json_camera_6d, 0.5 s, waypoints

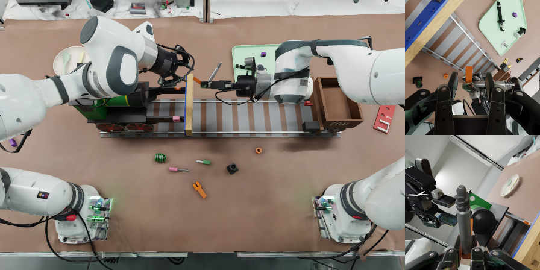R 8 -176 852, -98 -6 16, 17 -21 96, 13. L -51 -210 820, 58 8 81, 49 -83 -27, 39. Camera 1039, -1 -35 -94
{"right": {"position": [0.008, -0.176, 0.852], "rotation": [0.026, -0.975, -0.221, 0.171, -0.213, 0.962], "gripper": 0.013}, "left": {"position": [-0.051, -0.210, 0.820], "rotation": [-0.655, -0.551, 0.517, 0.489, -0.831, -0.267], "gripper": 0.039}}

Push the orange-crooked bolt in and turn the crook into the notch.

{"right": {"position": [0.009, -0.175, 0.854], "rotation": [0.009, -0.976, -0.216, 0.169, -0.212, 0.963], "gripper": 0.000}, "left": {"position": [-0.030, -0.201, 0.848], "rotation": [-0.632, -0.567, 0.528, 0.507, -0.818, -0.271], "gripper": 0.039}}
